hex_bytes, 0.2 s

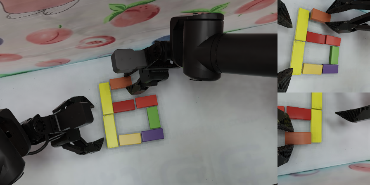R -29 976 224, -45 89 -7, -17 -1 99, 29. L -105 961 107, 54 82 18, 31 1 -95, 85. Camera 1011, 0 98 19, 100 0 0

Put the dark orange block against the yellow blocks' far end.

7E680983F800800800FFF7E983180F7708138B218D
